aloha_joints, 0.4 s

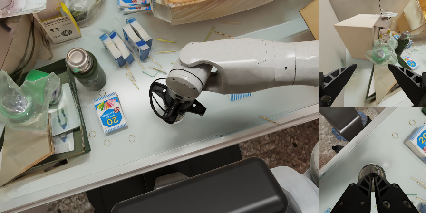R joints -44 -45 4 -111 -21 20 69, 230 -73 48, -16 16 -97, 71 70 0, 3. L joints 130 -75 -151 -121 -7 30 -72, 250 416 229, 75 -29 -59, -37 -93 0, 82. Camera 110 13 890, 17 -6 -98, -32 -95 0
[2.266, -1.303, -2.636, -2.112, -0.129, 0.515, -1.260, 1.00, -0.769, -0.782, 0.069, -1.943, -0.363, 0.358, 1.203, 0.03]

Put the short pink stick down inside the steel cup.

[2.266, -1.303, -2.636, -2.112, -0.129, 0.515, -1.260, 1.00, -0.759, -0.767, 0.089, -1.988, -0.345, 0.427, 1.227, 0.24]
